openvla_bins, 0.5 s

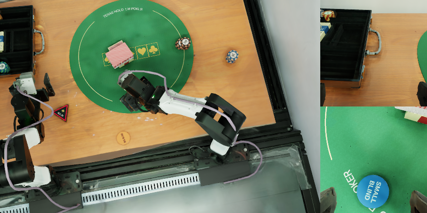R -101 -52 1412, -39 -16 91, 69 -70 18, 70. L -456 -101 1385, -13 -81 58, 99 -15 2, 89. Camera 1417, 0 -25 -97

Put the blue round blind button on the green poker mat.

128 128 129 128 128 128 197 128 128 128 128 128 128 255
